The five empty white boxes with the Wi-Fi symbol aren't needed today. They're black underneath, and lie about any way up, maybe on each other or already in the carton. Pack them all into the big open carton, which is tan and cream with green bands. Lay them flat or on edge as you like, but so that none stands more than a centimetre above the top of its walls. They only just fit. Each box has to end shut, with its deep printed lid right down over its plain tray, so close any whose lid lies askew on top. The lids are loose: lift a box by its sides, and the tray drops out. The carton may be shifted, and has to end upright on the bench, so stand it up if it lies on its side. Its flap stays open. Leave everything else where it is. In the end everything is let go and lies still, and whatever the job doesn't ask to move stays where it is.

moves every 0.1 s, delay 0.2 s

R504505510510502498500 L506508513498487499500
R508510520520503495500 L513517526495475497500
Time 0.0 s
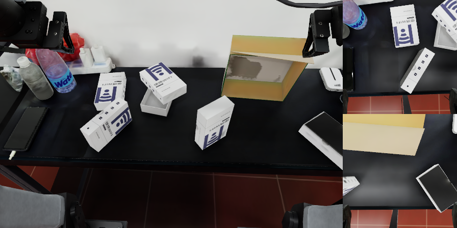C551 R572568342503589546600499495098 L435566349507586551600497490098

R509521521527505494460 L530528539495469497500
R511520522532506493460 L538535546496466497500
R512520524534506493465 L547538546499467499500
R514519527535507493486 L551539545502467500500
R515518530535507493493 L553541543504469501500
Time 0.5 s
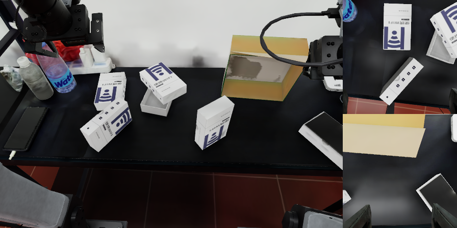C551 R573582343508579560600496492056 L448575360500590544599495510098

R515516530535507494500 L553543541506471502500
R515509531534506494500 L551543540510473502500
R515503531533505495500 L551541541513474501500
R515497531532505495500 L549543537516475501500
R514495529530505495500 L548548535517476501500
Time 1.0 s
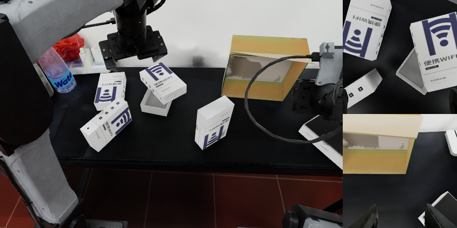C551 R575600348515561578599495485046 L471595372487591539594499534098

R513494527528504496500 L533542522513482503500
R512491526527504496500 L520535511508488504500
R511487525526504496500 L505514506506492503500
R511484524526503496500 L497503504505495503500
R510483523526503496500 L494501502503496504500
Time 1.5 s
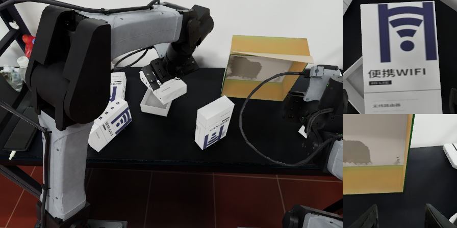C551 R579612356520540590598496479046 L491617381476586545585496552098

R509483522526503496500 L494501499501498505500
R509486521524503497500 L494501498501498505500
R508488520522503497500 L494501498500498505500
R507495516516502499500 L494502498500498505500
R505502513510502500500 L494502498500499505500
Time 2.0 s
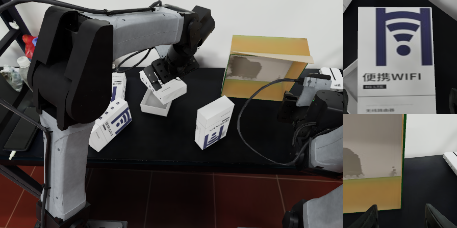C551 R582619363523527594597498476046 L491617382476585547584494554098

R504493510508501499500 L494502498500499505500
R503487508508501499500 L495502497500499505500
R502484505507501499500 L494502497499499505500
R502487504506501499500 L494502497499499505500
R502490504504501500500 L494502497499499505500
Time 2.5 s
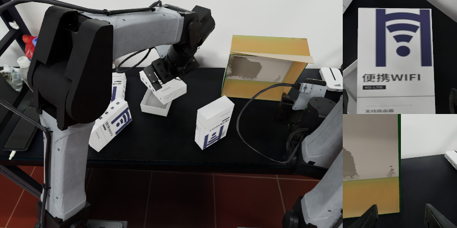C551 R583624366525521595597500475046 L491617382476584548583493555098

R501491504504501500500 L494502497499499505500
R501491504504501500500 L494502497499499505500
R501492503504501500500 L495502497500499504500
R501492503504500500500 L497502498499499503500
R501492503504500500500 L498502498
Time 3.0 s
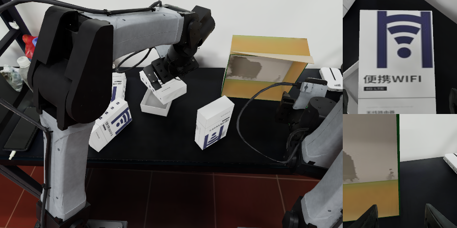C551 R583623367525520595597500474046 L490616383474584548583494555098

R500493503503500500500 L499502498
R500493503
R500494503
R500494503
R500494503
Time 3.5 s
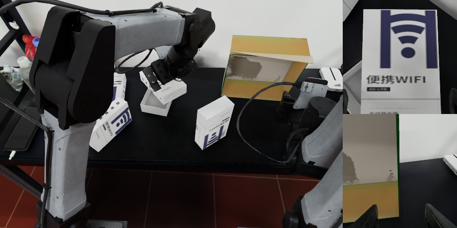C551 R583622367525519595597500474046 L490617382472584547583496556098

R501494503
R500494503
R500494503
R500494503
R501494503
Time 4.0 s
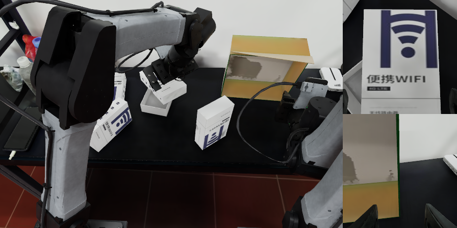C551 R583622367525519595597500474046 L490617382472584547583496556098

R500494503
R500494503
R500494503
R501494503
R501494503
R501494509503500500500 L502506501501501501500
R501494515503500500500 L504512502502501501500
R502499521 L501520504
R502506522499500501500 L497528504
R503510522 L494526503499500501500
R504509521 L493520503
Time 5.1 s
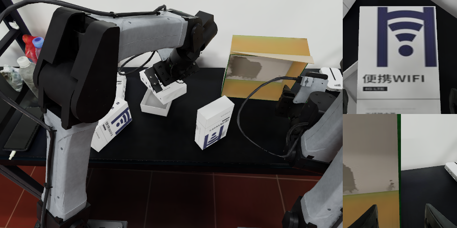C551 R584621372525516595597500475046 L490620382471583548583497555098

R503509518 L495511503500500501500
R502509513 L494506501
R500507507 L494504501
R499506503 L494504501
R498506501498500501460 L494505501499500501460
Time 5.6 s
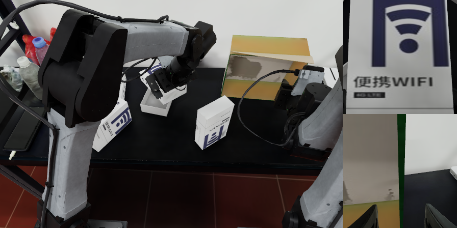C551 R586622379525516595597500474046 L490625382471583548583498555098

R498506501499500501460 L494505501499500501460
R498505501499500501475 L494505501499500501460
R498505501 L494504501499500501460
R498505501 L494504501499500501460
R498505501 L494505501
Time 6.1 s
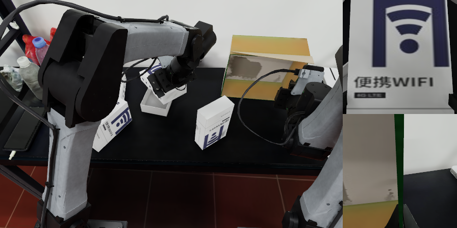C551 R586622379525517595597500474001 L490625382471583548583498555086

R498505501 L494504501
R497507496491500502500 L494490499498503500490
R495509491483501504500 L494476497496505499490
R493506486477501505500 L496470499496514494490
R492504482475501505500 L500464501496522488490
R492503481475501505500 L500460499496534483490
R493501481475501505500 L500460498496543480490
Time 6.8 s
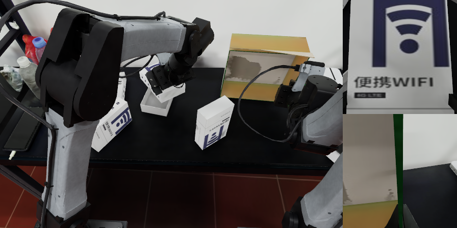C551 R585620377525527593597500474001 L489622382473585546587500550086

R492500481475502505500 L500468496496548479490
R491499479475502505500 L501475495496551479490
R490499478475502505500 L500485494495550480490
R491498476474502506500 L499490493494547480490
R490497474472502507500 L501495496496534485490
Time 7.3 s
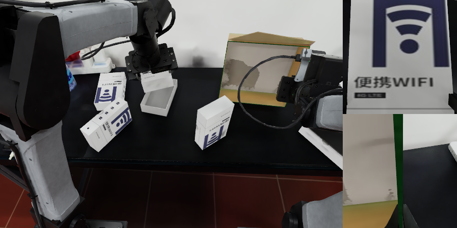C551 R582616372524551582596497473001 L482613382510591540598485511086

R489496472471503507500 L504498501498522489490
R488499470468503507500 L510498502500514492490
R487503469466503508500 L512496501501509493490
R488504469464503508500 L511492500502506494490
R487507467461504508500 L510490502503504494490
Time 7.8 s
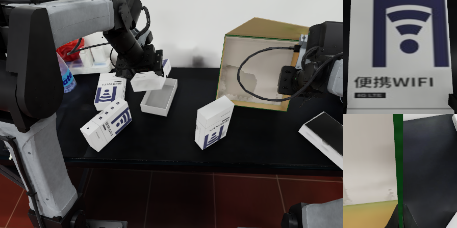C551 R579613367521576562596495473001 L478615383529592528595474484086

R484506464458503509500 L509490502503504494490
R483504463457503509500 L508490502503503494490
R482505466456503511500 L509490502502503494490
R480507467456504512500 L509490502502503494490
R481512472459503511500 L509490502502503494490
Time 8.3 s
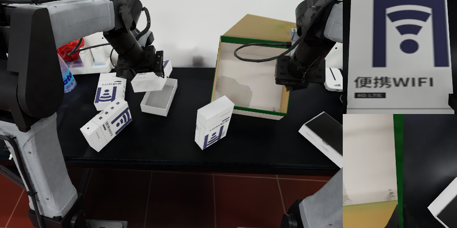C551 R575613363515596523596492474001 L478615383530592527595474483086

R482514476464503510500 L509490502503503494490
R484516478469502509500 L509490502503503494490
R487515482474502507500 L508490502503503494490
R489510483480502506500 L508490502503503494490
R490508484484502505499 L508490502503503494490
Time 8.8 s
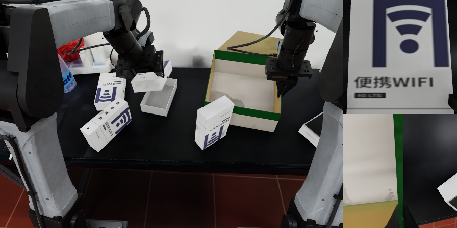C551 R571621363506599485596490474001 L478615383530592527595474483086

R490506484488501505500 L509490502503503494490
R491505484490501504499 L509490502503503494490
R491505484490501504539 L508491503503502495490
R491505484490501504539 L506491503503502495490
R491504484491501504526 L506491503503502496490
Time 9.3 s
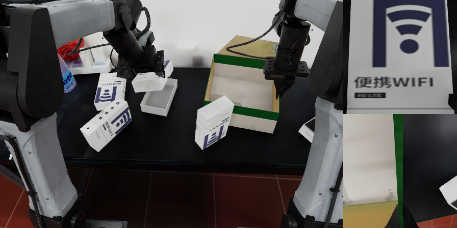C551 R571622364505598478596489474008 L479615382531591526595473482086

R493501484492500503500 L506491503503502496490
R494499484492500502500 L506491503503502496490
R495499484492500502500 L505491503503502496490
R498482490509500496500 L506491503503502496490
R501465496526501491500 L506491503503502496490
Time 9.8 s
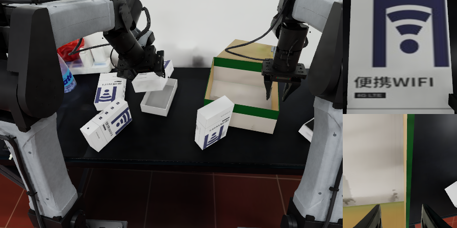C551 R570624364503597477596491474039 L479615382531591526594473482086

R499447485536501488500 L506491503503502496490
R498431481542501488500 L506491503503502496490
R498446476530501491500 L506491503503502496490
R499471474515501495500 L505491503503501496490
R501495482503501498500 L504492503503501497490
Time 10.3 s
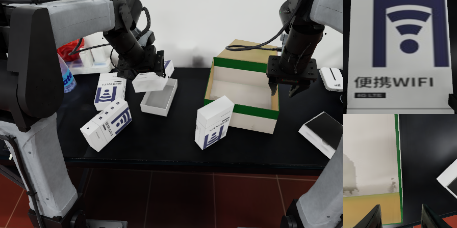C551 R569612358511599505595491472039 L479615382532591526594472481086

R502507487497501499500 L502492503502500498490
R501505491497500499500 L501493502
R501501493 L501493502
R501501493 L500494502
R501501492 L500494502
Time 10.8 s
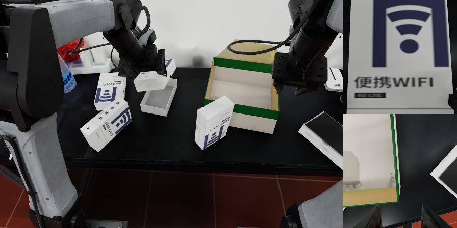C551 R568605353514597519595492470039 L480615383535590526593470480086

R501502492 L500494502
R501502492 L500495501
R501502492 L500495501
R501502492 L500495501
R501502492497500499500 L500495501
R501501492 L500495501
R501500493 L500495501
R500500494 L500496501
R500500494 L500496500
R500500494 L500496500
R500500494 L499497500
R500500494 L499497500
R500500494 L500497500
R500500495 L500497500
R500499496 L499496500
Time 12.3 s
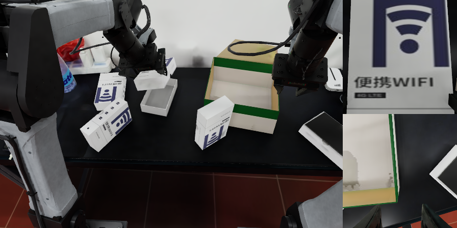C551 R568605352515597519595491470039 L480614383535590527593470480086

R500498497 L499497500
R500498498 L499497500
R500498498 L499497500
R500498498 L499497500
R500498499 L499497500
R500498499 L498501505503500499490
R500498499 L497505510504500497490
R500498499 L496512508503499498490
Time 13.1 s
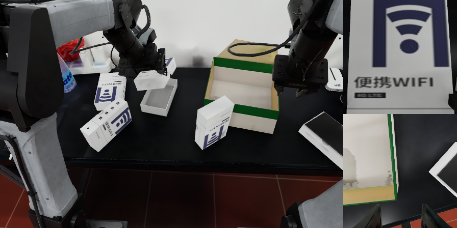C551 R568606352515597517595491470039 L480614383535590527593470480086

R500498498 L496520503
R500498499 L503517494
R500498499 L508510490501500500490
L511503488
L512499486
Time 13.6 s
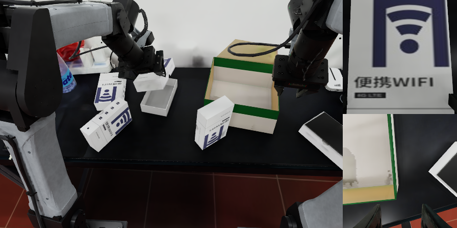C551 R568605351515597517595491470039 L479617385536588530593468480086

L510500487502499502490
L505505487501498504490
L502509489501498508490
L500511491502499511490
L500510492502500514490
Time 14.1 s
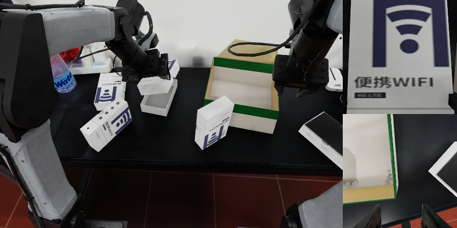C551 R568605351515597517595491470039 L483616380537588532593469479086

L499510492503500515490
L498511491502500516490
L497511490502500516490
L497513489501500517490
L496514488501500517490
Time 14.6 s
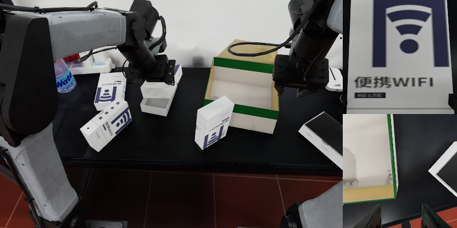C551 R568605351515597517595491470039 L486617378527590534595481475086

L499512492504500514490
L501509497506499511490
L501508498509498506490
L501506500511498501490
L500506499512498499490
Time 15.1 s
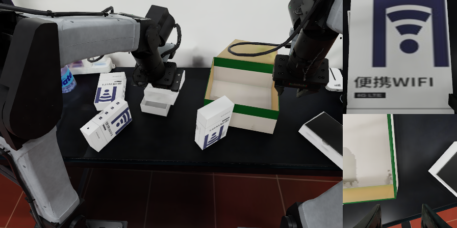C551 R568605351515597517595491470039 L488619375516591537596495471086

L500505500513497499490
L502505500513497499490
L502506499513498499490
L502505499512498498490
L501505500512497498490
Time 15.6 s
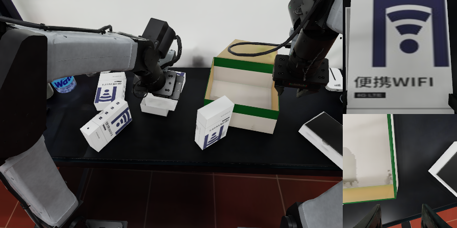C551 R568605351515597517595491470039 L488622372518586547596496471086

L501505500512497498490
L501507499511497499490
L500511499508498500490
L499515500505498501490
L498520498502498502490
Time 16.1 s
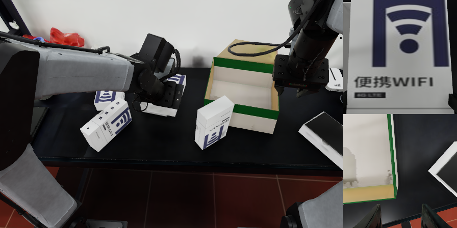C551 R568605351515597517595491470039 L489624370520581555595496470086

L497524495499498503490
L495525493497498504490
L495525491495498504490
L495525490494499504514
L495525490494499505513
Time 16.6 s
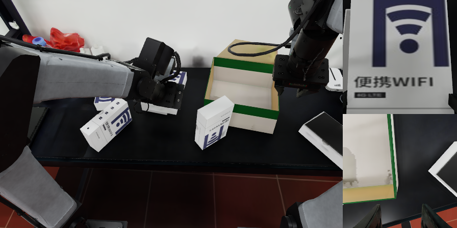C551 R568605351515597517595491470039 L489624371521576561596497471086

L495525490494499505512
L495523491495499504500
L495522491495499504500
L495521491495499504500
L494503489494499505500
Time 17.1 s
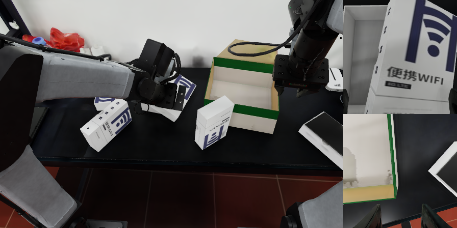C551 R568605351515597517595491470039 L489625371521577560596497471097

L492487486493499506500
L493483491493499505500
L495481499496500502500
L495495499496500502500
L494508495495500503500
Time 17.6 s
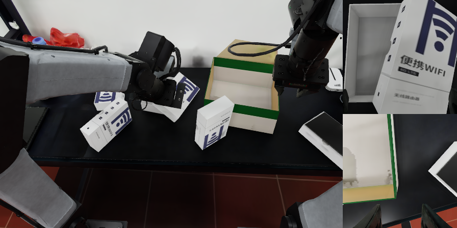C551 R568605351515597517595491470039 L488620370519579558596498471097

L494511495496500504500
L495509496497500503500
L495508498498499503500
L495508498498499503500
L495508498498499503500
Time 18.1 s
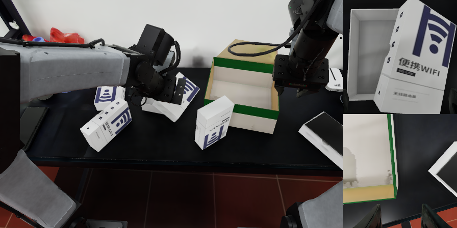C551 R568605351515597517595491470039 L488618369520580556595497470097

L495508498498499503500
L495508498498499503500
L495508498498499503500
L496507499498499503500
L496507499499499503500
L497506500
L497506500
L497506500
L497506500
L497506500
L497506500
L498506500
L498505500
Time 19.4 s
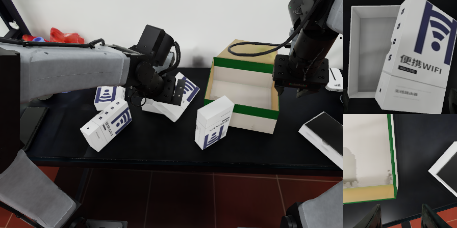C551 R568605351515597517595491470039 L488619369519581555596498471097

L499504499
L500503499
L500502499
L500502499
L500502499
L505505500502508512500
L510508501504516524500
L522508503508521529500
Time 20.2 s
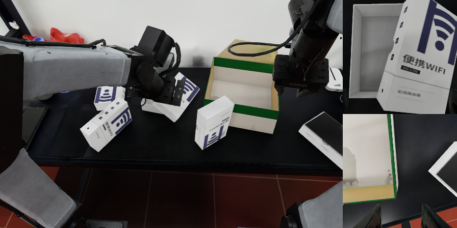C551 R568605351515597517595491470039 L487620369517582555596500471097

L532502506512523527500
L526495504511516518500
L518490503509509510500
L510488505506503504500
L507489506505501501500
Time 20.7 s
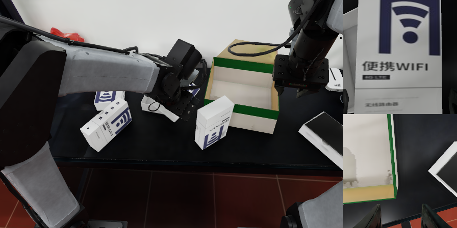C551 R568605351515597517595491470039 L496625368507582557582528450097

L506491505503501500500
L505494503
L506494503
L506494503
L506494503
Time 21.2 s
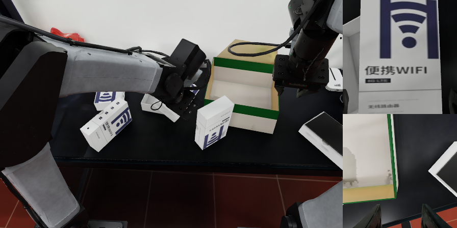C551 R568605351515597517595491470039 L496623368505580559580532449097

L506494503
L506494503
L505495502
L503498501
hold
hold
